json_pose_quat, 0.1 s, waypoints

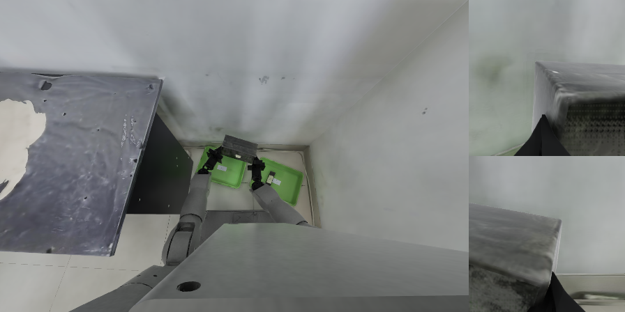R 514 -83 273, 100 -2 -9, -2 -100 -1, 0. L 567 135 293, 88 -48 -5, -47 -88 2, 0. Base. Camera 160 60 1167, 37 -1 -93, -1 -100 1
{"right": {"position": [0.514, -0.083, 0.273], "rotation": [0.003, 0.739, -0.011, 0.673], "gripper": 0.000}, "left": {"position": [0.567, 0.135, 0.293], "rotation": [0.176, 0.704, -0.170, 0.666], "gripper": 0.000}, "base": [0.000, 0.000, 0.000]}

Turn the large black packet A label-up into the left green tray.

{"right": {"position": [0.507, -0.063, 0.255], "rotation": [-0.025, 0.818, -0.029, 0.574]}, "left": {"position": [0.562, 0.155, 0.278], "rotation": [0.174, 0.790, -0.168, 0.564]}}
